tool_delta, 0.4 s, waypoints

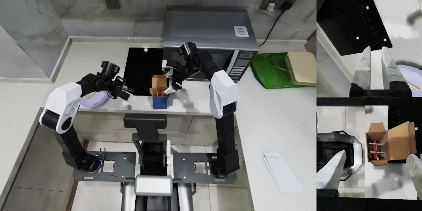R 30 652 495, -67 74 7, 9 -1 100, 97. L -196 723 508, 29 85 45, -53 53 -67, 18. Camera 888, -2 87 49, 100 2 0

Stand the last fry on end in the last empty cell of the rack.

R500500500500500500501 L446536504502508465505
